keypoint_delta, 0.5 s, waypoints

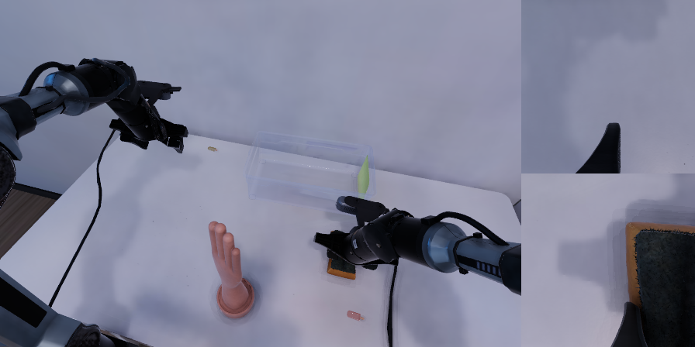R 182 565 276, -5 95 31, 96 13 -24, 47. L -228 427 479, 5 94 34, 99 0 -15, 81. Camera 603, 0 74 67, 100 0 0

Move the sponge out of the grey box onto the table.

R501520499504502495494500498 L499500500496500500505499499
